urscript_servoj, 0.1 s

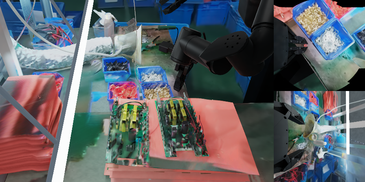R joints 25 -21 -17 -159 -57 72 -29, 372 -222 225, 80 12 -58, 15 -99 0, 108. L joints -45 55 -77 -119 116 50 63, 274 152 24, 12 -7 -99, -47 -88 1, 14. Camera 389 1112 800, 6 -76 -64, -100 -7 0
servoj([0.4423, -0.3715, -0.2970, -2.7832, -0.9935, 1.2601, -0.5122]) # right
rq_move(0) # right
servoj([-0.7859, 0.9540, -1.3504, -2.0684, 2.0160, 0.8665, 1.0968]) # left
rq_move(222) # left

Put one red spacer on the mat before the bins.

servoj([-0.7765, 0.9461, -1.3511, -2.0585, 1.9984, 0.8663, 1.0877]) # left
rq_move(255) # left
